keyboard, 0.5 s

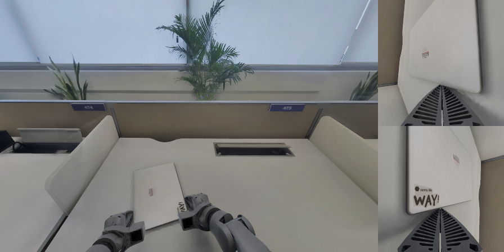R -7 656 417, -37 62 69, -18 -78 60, 0. L -247 654 349, -8 64 76, 18 76 -62, 0. Base. Camera 670, 0 53 85, 100 0 0

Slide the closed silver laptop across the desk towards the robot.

R> d4 s8 k1 q1 L> d4 f1 s10
